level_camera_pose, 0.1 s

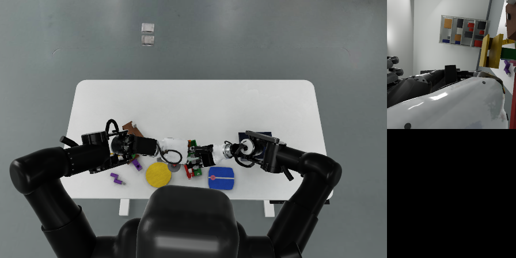R -58 997 340, -98 -10 14, -9 99 12, 15, tips -19 118 200, -20 161 220, -32 110 174, -53 115 167, -72 125 156. L -87 947 286, -15 98 -9, 99 15 3, 17, tips 30 117 189, 33 171 200, 39 126 149, 60 131 142, 82 135 135. Camera 1221, -2 92 40, 100 2 0
R485749335402490514491599512015t500500500i500500500m500500500r500500500l500500500 L478737321485598491599515503017t500500500i500500500m500500500r500500500l500500500

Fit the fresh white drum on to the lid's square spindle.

R485749335402490514491599512000 L480734325487599490599513507022
